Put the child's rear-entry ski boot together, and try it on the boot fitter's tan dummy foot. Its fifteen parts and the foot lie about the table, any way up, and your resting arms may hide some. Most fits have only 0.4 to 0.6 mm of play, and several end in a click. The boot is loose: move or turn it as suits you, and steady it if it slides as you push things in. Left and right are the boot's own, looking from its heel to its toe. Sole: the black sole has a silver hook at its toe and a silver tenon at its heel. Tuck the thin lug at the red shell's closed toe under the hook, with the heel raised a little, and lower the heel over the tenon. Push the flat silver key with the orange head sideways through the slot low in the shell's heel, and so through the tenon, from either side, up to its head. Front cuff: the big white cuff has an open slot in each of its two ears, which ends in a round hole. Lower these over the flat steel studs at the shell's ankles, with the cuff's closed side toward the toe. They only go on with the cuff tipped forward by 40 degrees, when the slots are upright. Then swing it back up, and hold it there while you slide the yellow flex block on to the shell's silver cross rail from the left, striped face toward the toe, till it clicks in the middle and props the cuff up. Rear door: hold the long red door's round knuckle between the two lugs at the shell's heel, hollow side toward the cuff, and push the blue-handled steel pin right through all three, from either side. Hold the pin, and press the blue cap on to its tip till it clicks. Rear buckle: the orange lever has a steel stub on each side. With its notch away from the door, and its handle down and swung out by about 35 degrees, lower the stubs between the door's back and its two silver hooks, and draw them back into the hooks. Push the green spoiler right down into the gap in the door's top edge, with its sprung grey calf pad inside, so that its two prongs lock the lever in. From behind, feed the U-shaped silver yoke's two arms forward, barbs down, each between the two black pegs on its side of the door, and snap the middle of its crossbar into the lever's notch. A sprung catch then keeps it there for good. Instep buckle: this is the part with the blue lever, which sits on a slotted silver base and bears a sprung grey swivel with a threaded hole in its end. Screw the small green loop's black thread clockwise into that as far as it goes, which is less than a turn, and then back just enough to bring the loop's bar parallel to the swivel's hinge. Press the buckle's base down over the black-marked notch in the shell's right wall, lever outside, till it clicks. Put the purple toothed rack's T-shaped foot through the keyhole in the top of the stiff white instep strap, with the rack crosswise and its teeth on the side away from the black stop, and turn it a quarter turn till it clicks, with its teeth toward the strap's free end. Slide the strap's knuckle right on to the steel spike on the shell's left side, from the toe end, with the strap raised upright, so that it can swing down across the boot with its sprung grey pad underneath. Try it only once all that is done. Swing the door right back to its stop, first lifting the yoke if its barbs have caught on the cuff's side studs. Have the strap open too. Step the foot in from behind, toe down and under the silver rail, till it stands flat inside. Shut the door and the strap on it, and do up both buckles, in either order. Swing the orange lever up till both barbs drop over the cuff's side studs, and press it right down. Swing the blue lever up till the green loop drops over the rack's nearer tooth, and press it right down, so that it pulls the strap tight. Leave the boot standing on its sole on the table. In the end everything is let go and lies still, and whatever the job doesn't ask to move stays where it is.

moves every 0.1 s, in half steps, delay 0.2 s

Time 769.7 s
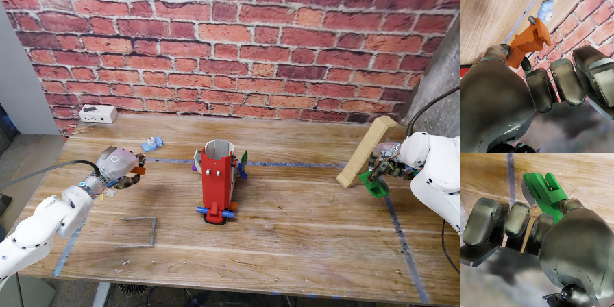C547 R600672385479598496449485415013e615622270 L433682400506586550520450584019e372629266

R448468504505496514491 L547468491509522513490
R440472500503496516491 L553466486509526515490e501498508
R446480498501496512491e500494506 L545468487509522513490e502504506
R442484498503496512491e500494504 L541464489509520511490
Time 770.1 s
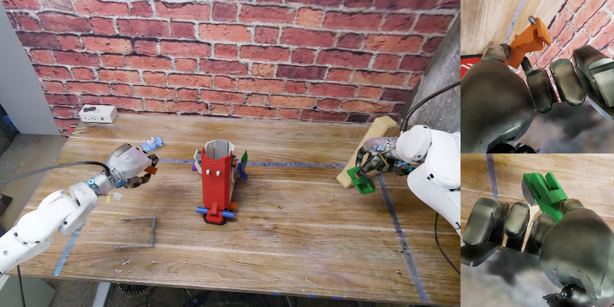C547 R586667385467594496455480413013e614622271 L445677396507584554541448575019e372627268

R440482500503496512491 L547460483511524513490
R450484500503498512491 L541464485509522513490
R444490500503498514491 L539462483509522513490
R434494499503498514491 L543460479511524515490e503498508
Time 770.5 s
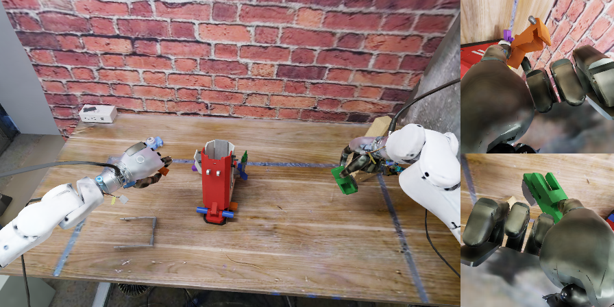C547 R577665384460592495459477412013e613623272 L453672392509582557554448566019e372627269

R440498498503496512491 L537464481511520513490e504506506
R438500499503498514491e492512503 L535460483511520511490
R436502499503500516491e490516503 L538460475511524515490
R444504498503498512491 L533458480511520513490
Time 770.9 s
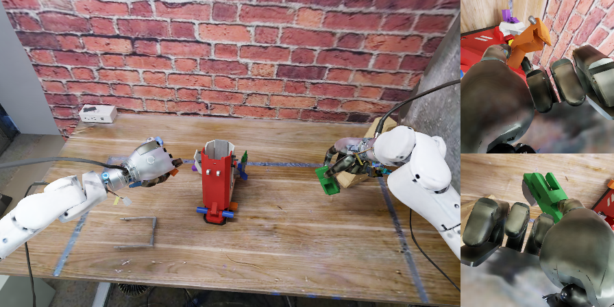C547 R563664383451587496463474411013e611626273 L462666386510579560570451552019e372625271

R440506500503498512491 L531458480513520513490e503498512
R434506503505502516491 L534460475513524515490e505502514
R440506500505500514491 L533460480511520511490
R438500501505502516491 L529458482513520513490
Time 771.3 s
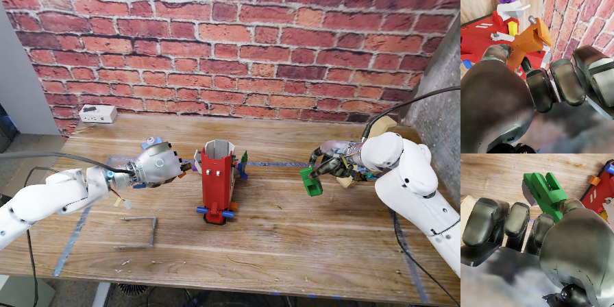C547 R553665383444583497465473410013e609630274 L468662381512577563580455539019e372624273

R432492507505504518491 L532460476515524515490
R438490505505502516491 L526468478511520513490e507500518
R440482504507502518491 L525474480511520515490e510506523
R438472509509504519491 L529478480513524517490
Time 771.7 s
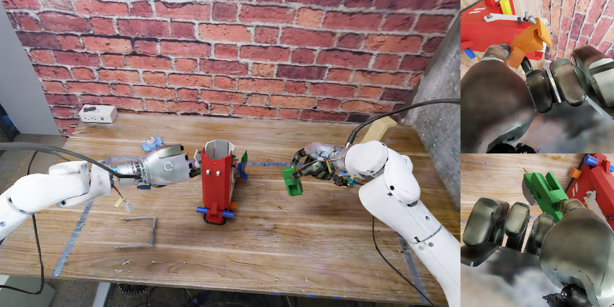C547 R539665383435576500468473409012e604637275 L475656375515573566590462522019e373623277

R446474506507504516491 L527476484511520513490
R448468506505502516491 L525490486509520513490
R446458508507504520491 L527502486509522517490
R454460507509504517491 L525504486507518516490
